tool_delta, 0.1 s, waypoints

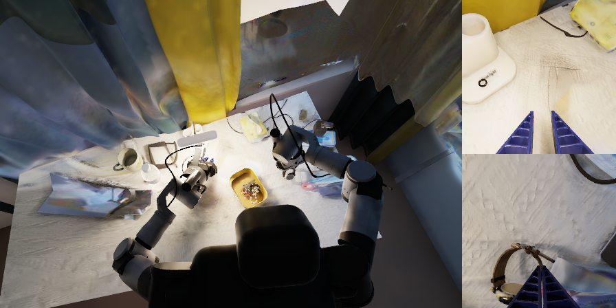R 250 1253 421, 19 98 8, 90 -20 38, 4. L -106 1248 459, 28 64 72, 96 -13 -26, 22. Camera 1308, -1 93 36, 100 1 0

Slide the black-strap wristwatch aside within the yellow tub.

R500500500500500500496 L488543482490491504501
